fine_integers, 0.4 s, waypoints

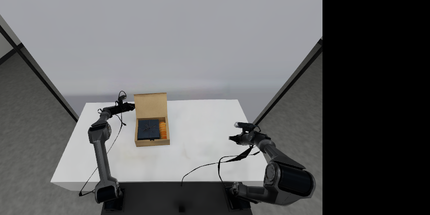R 282 -389 172, 42 -8 -90, 17 99 -1, 7. L 594 259 146, 57 -74 -35, 54 66 -53, 8. Camera -123 48 966, 64 2 -76, 0 -100 -3
28154,-38869,17173,2319,26915,-598,720,59447,25931,14582,3335,20428,-9829,827

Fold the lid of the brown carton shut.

28100,-38862,17189,2356,26919,-598,712,54890,25167,19461,3841,20126,-9791,752
